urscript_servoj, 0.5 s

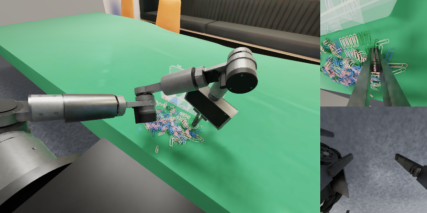R joints 68 -80 -88 -82 8 55 -5, 180 -378 -498, 10 -5 -99, 5 -100 6, 92. L joints -155 -109 149 -75 -43 129 -57, 516 130 16, 9 23 -97, -24 -94 -24, 4. Torso joints 344. Base. Head 35 42. Camera 130 32 447, 61 43 -67, 57 -82 0
servoj([1.1864, -1.4005, -1.5391, -1.4281, 0.1384, 0.9533, -0.0830]) # right
rq_move(0) # right
servoj([-2.7140, -1.9031, 2.5973, -1.3022, -0.7516, 2.2513, -1.0026]) # left
rq_move(245) # left
set_torso([0.344])
set_base([0.000, 0.000, 0.0000])
set_head([0.6118, 0.7317])

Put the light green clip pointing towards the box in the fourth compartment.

servoj([-2.6603, -1.9234, 2.5756, -1.3724, -0.6507, 2.2787, -0.7906]) # left
rq_move(248) # left
set_base([0.000, 0.000, 0.0005])
set_head([0.6095, 0.7312])
